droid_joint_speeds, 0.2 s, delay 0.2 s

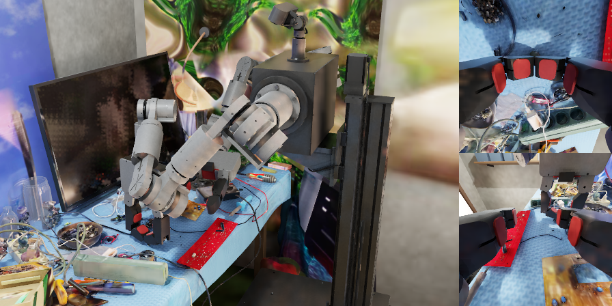R joints -20 78 128 70 -127 -47 16, 298 135 94, -7 96 -27, 100 7 0, 106. L joints -130 -79 146 -110 -43 118 34, 387 277 -3, 1 0 -100, -95 31 -1, 0. Camera -420 1593 866, 35 -87 -34, -93 -37 0

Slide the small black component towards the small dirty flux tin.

[0.00, 0.00, 0.00, 0.00, 0.00, 0.00, 0.00, 0.00, 0.00, -0.03, 0.01, 0.02, 0.02, 0.00, -0.01, 1.00]
